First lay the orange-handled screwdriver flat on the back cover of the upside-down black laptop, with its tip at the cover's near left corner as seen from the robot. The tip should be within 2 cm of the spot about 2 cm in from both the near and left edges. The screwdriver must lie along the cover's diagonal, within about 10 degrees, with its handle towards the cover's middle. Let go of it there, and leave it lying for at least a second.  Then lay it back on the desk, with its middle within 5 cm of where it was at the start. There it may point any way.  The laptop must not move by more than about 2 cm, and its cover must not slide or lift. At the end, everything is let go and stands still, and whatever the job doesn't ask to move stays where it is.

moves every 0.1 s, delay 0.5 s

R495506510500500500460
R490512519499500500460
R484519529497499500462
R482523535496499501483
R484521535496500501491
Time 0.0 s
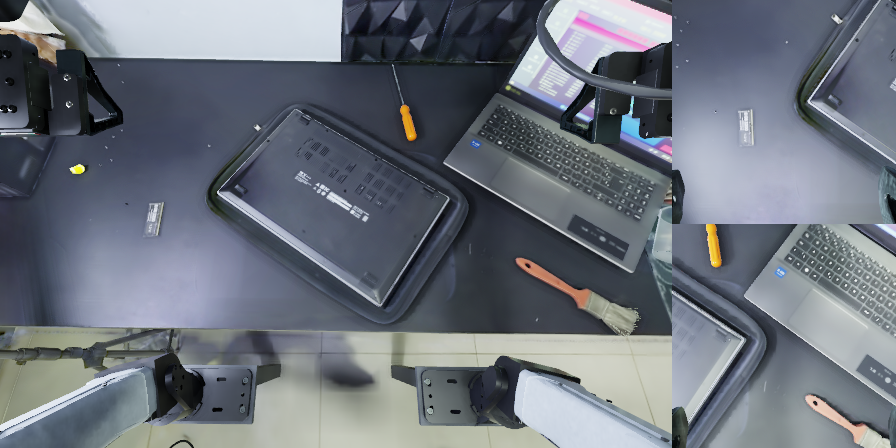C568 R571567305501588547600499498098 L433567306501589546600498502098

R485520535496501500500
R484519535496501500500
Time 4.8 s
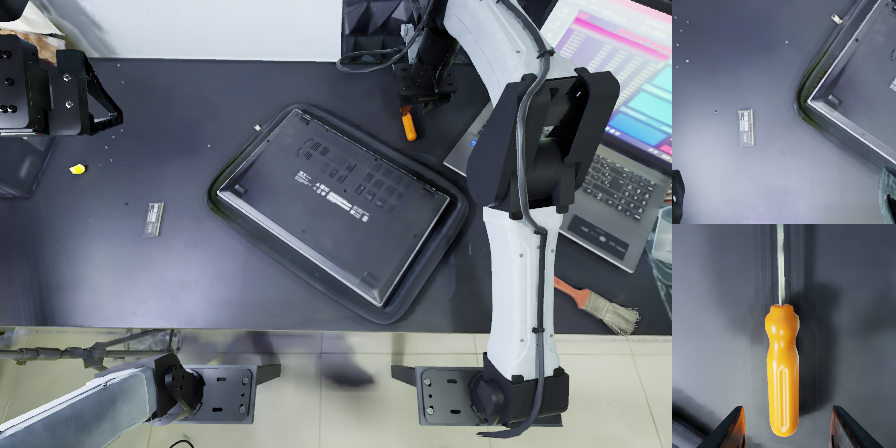C568 R540629363499599511599500512042 L433567306501589546600498502098

R497515504
R497517504
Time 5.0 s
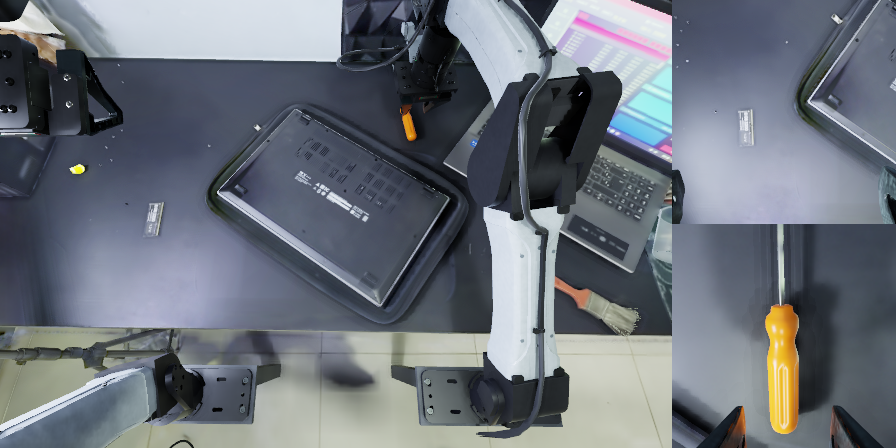C568 R540629363499599511599500512042 L433567306501589546600498502098

R497521503
R497522502
R497523501
R498521501
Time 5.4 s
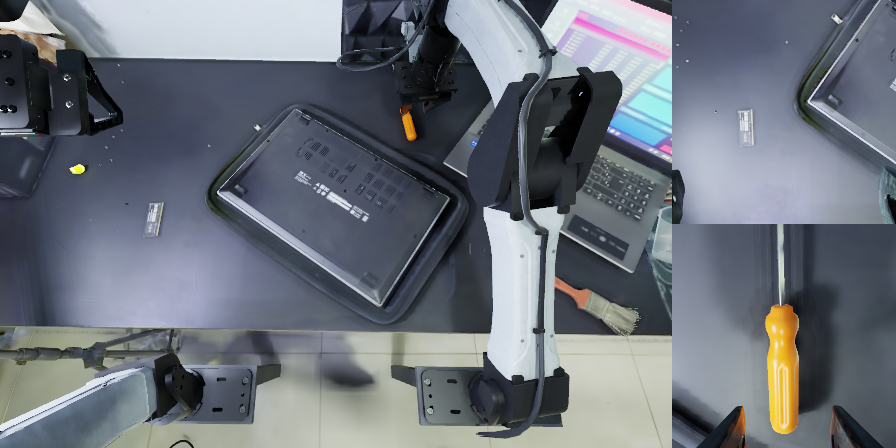C568 R539629363499599511599500512042 L433567306501589546600498502098

R497518502
R497517502
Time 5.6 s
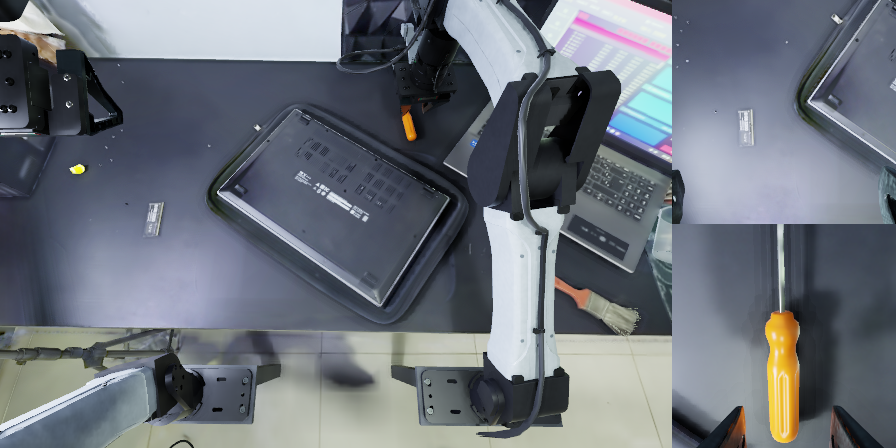C568 R539630364499599512599500512042 L433567306501589546600498502098

R498517501
R498516501
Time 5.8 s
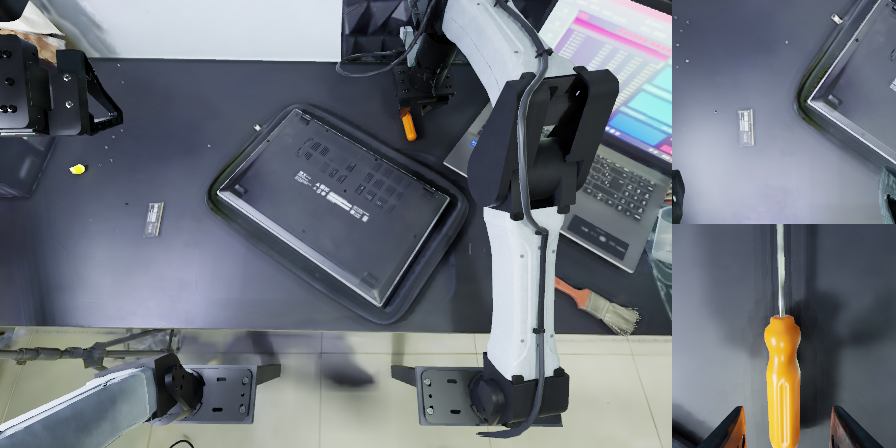C568 R539632364499599512599500512042 L433567306501589546600498502098

R498511501
R498509501
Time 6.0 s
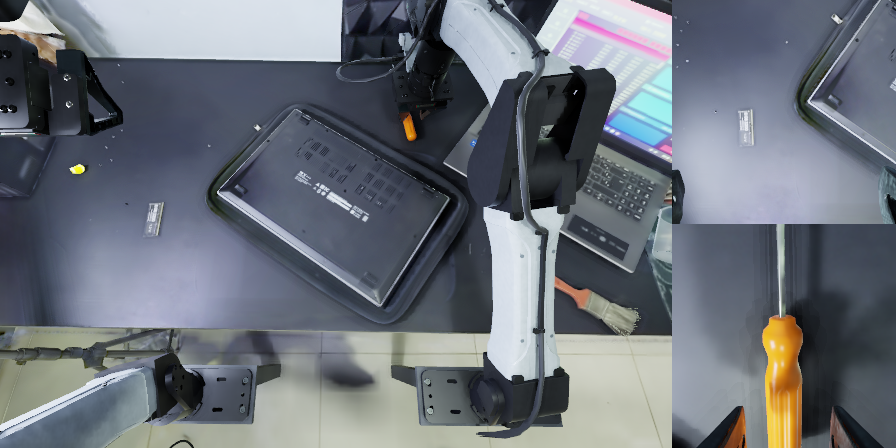C568 R539634364499599511599500512042 L433567306501589546600498502098

R498509500
R498508499
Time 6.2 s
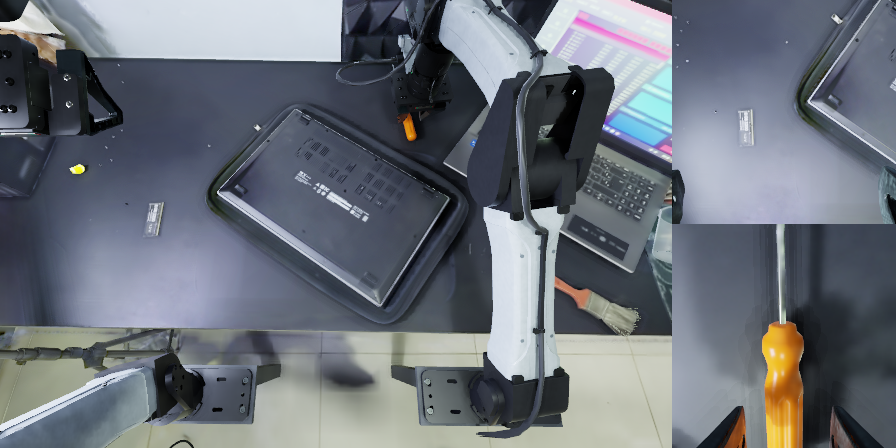C568 R539636364499599512599500512042 L433567306501589546600498502098

R498508499
R498508499
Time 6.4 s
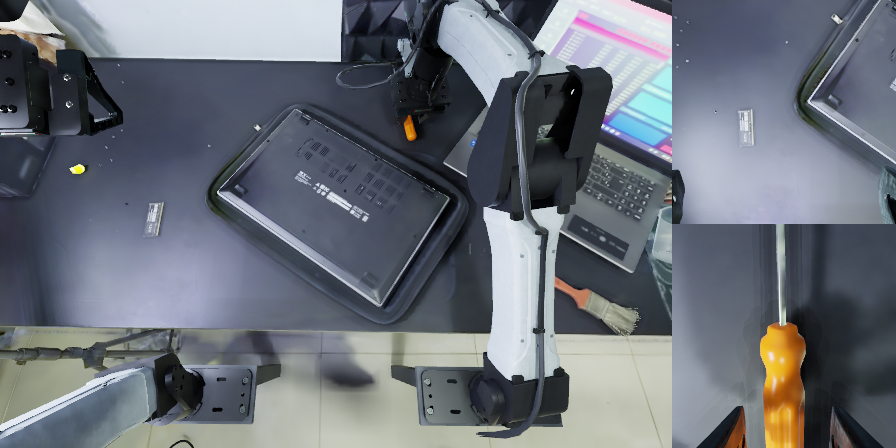C568 R539637364499599511599500512042 L433567306501589546600498502098

R498507499
R499506499
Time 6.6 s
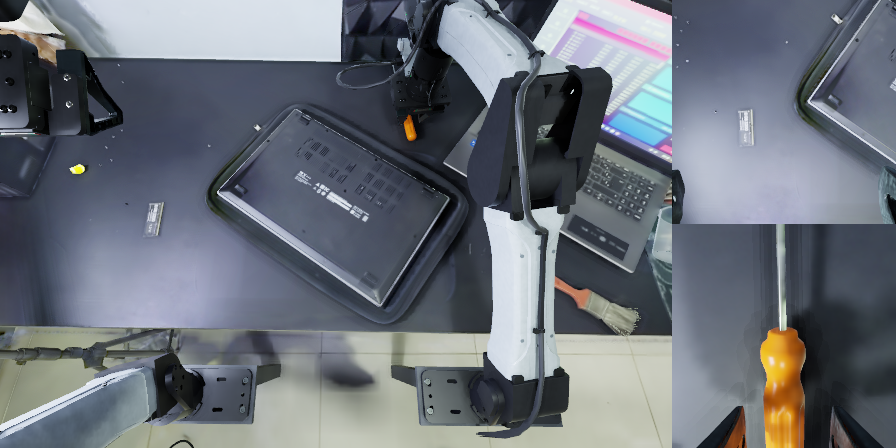C568 R539637364499599512599500512042 L433567306501589546600498502098

R499506499
R500505499
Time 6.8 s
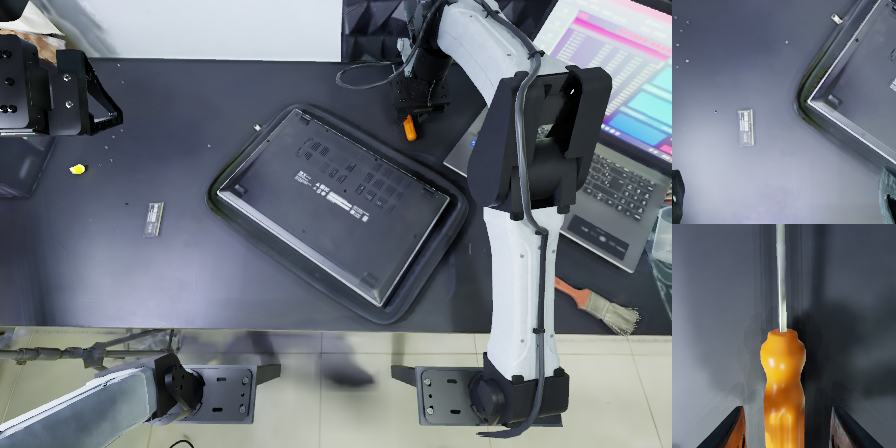C568 R539637364499599512599500512042 L433567306501589546600498502098

R500504499
R500504499
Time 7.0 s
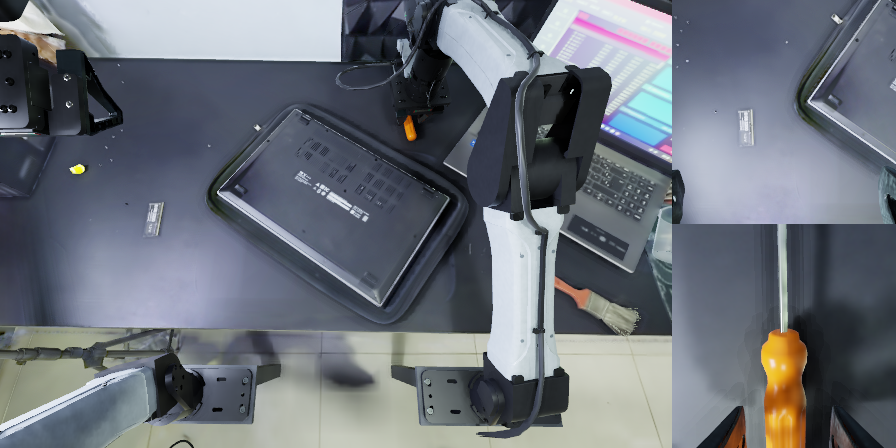C568 R539638364499599512599500513042 L433567306501589546600498502098

R500504499
R500504499
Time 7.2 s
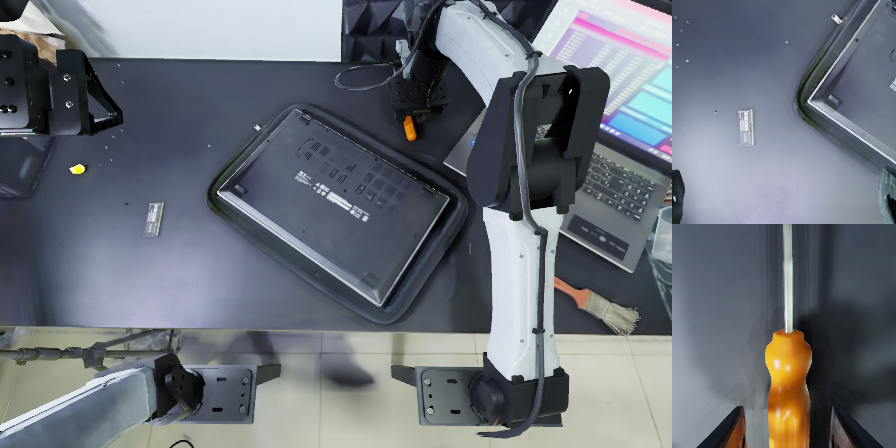C568 R539638364498599512599500513042 L433567306501589546600498502098

R500504499
R500504499
R500504499
R500503499
R500503500
R500503500
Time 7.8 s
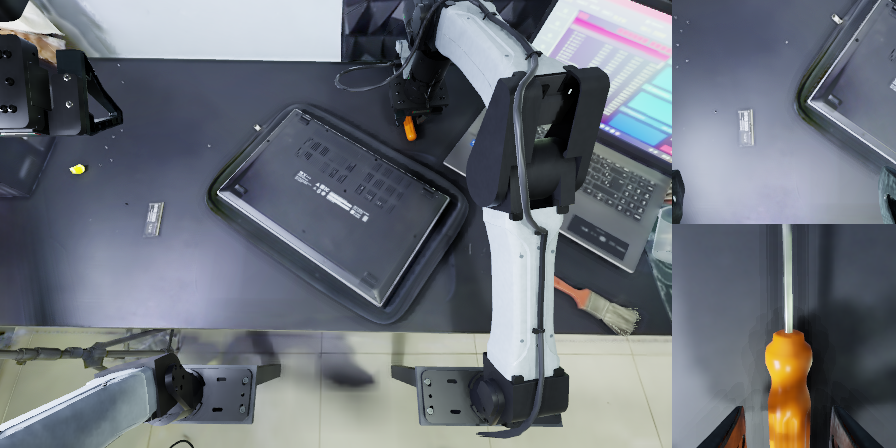C568 R539638364498599512599500512042 L433567306501589546600498502098

R500502500
hold
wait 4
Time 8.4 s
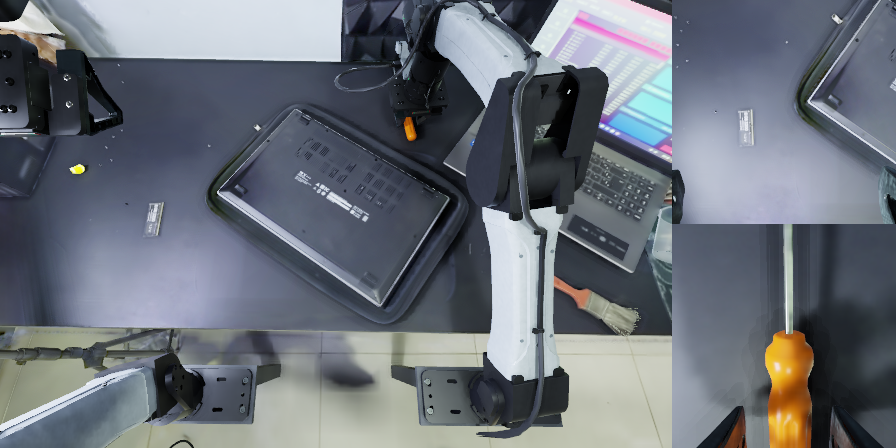C568 R539639364499599512599500512042 L433567306501589546600498502098

hold
hold
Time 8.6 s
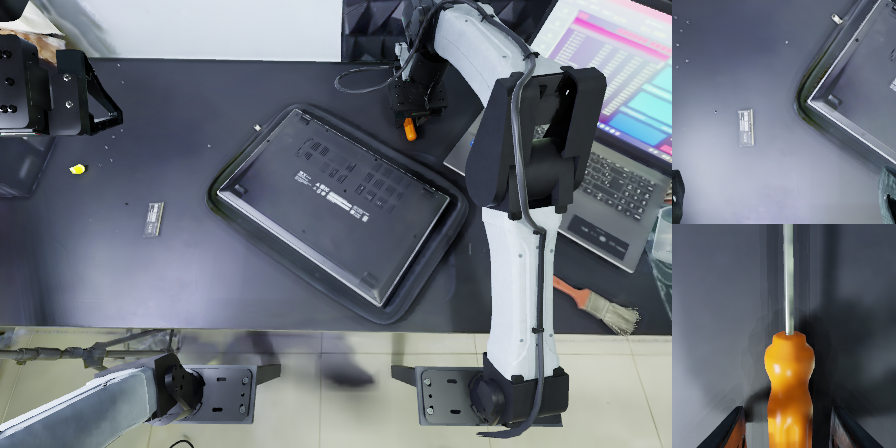C568 R539639364499599511599500512042 L433567306501589546600498502098

hold
R500499501500500500469
R500499500500500500469
R500500499500500500483
R501500499500500500492
R501501499500500500492
R501501499500500500492
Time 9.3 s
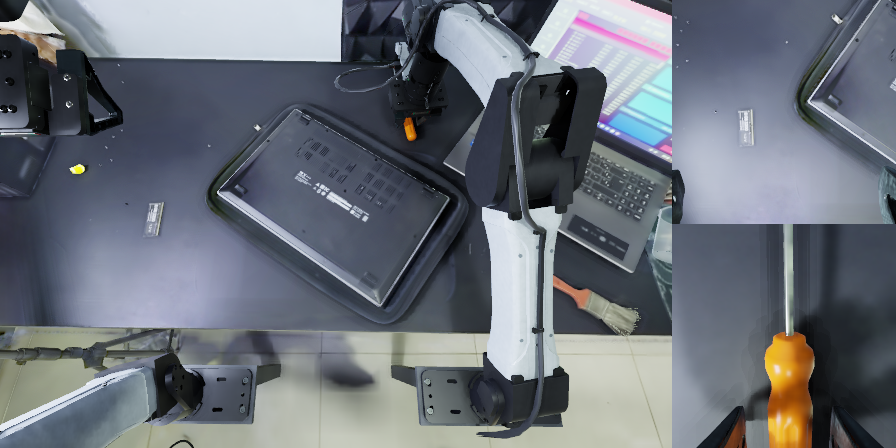C568 R539639364499599512599500512035 L433567306501589546600498502098

hold
hold
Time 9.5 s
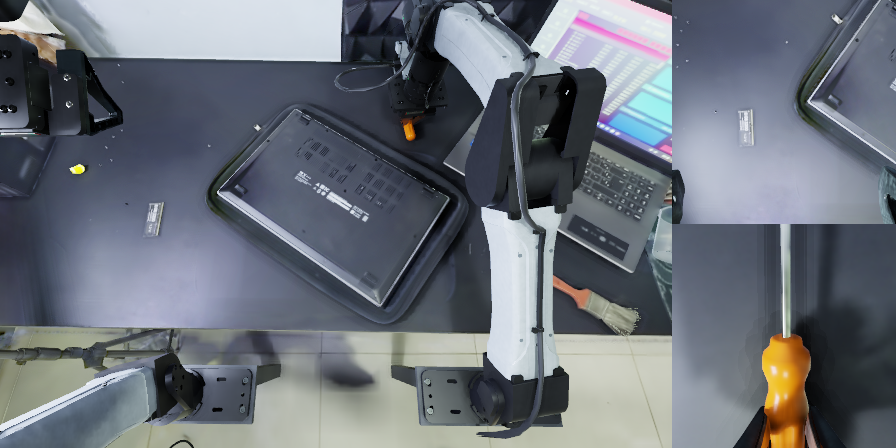C568 R539639364499599512599500512019 L433567306501589546600498502098

R500492497
R499484495
R497468489500497500490
R494451484500494500490
R488443479501486500490
R482439479503479501490
R477446479504474502490
R475459475503471502490
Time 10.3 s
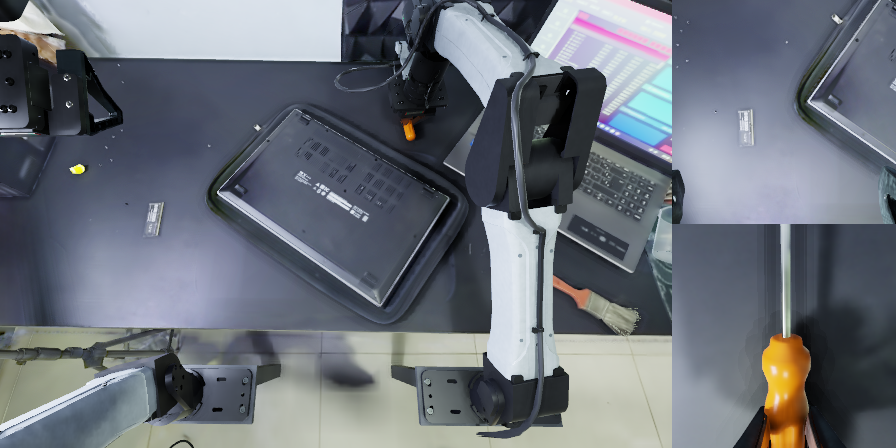C568 R539639364499599511599500512019 L433567306501589546600498502098

R473474472501470501490
R472482472501470501490
